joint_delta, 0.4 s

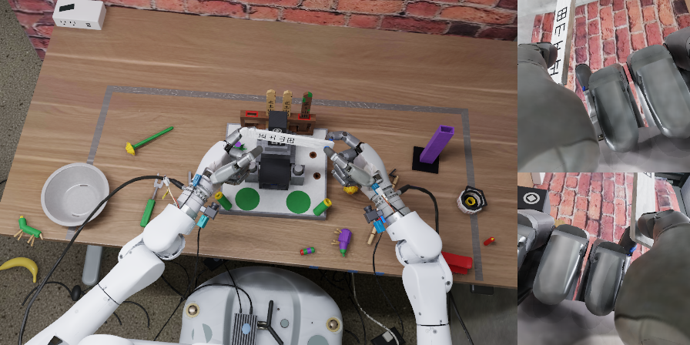R joints -71 -26 6 -121 41 -17 23, 498 -104 314, 13 93 36, -90 -5 44, 4, tips -19 -156 233, -17 -167 234, -2 -142 143, 18 -144 136, 36 -150 126. L joints 67 44 21 -127 -44 -2 9, 486 36 314, 19 -94 29, 90 5 -42, 24, tips -44 147 230, -44 178 231, -14 143 136, 7 145 130, 26 152 122. Camera -9 -10 1352, 38 4 -92, 10 -100 0

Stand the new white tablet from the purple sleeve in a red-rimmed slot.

R493518488507503514500496t500500500i500500500 L479477524509520501506499
